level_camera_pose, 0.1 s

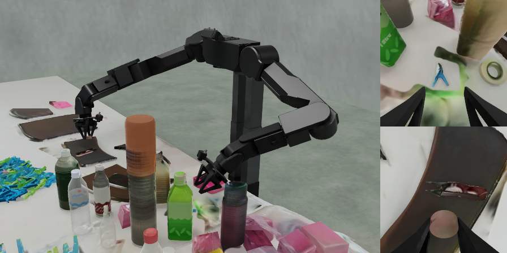R -488 725 1846, 7 97 -25, -55 -17 -82, 34. L 35 711 1322, -72 68 -16, -28 -6 96, 53. Base. Camera 800, 0 34 94, 100 0 0
R378681711507597475445483418034 L509678580428568484472494596053 B500500500

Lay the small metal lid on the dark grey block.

R376683712505599486449490415024 L509679577428565475468501595054
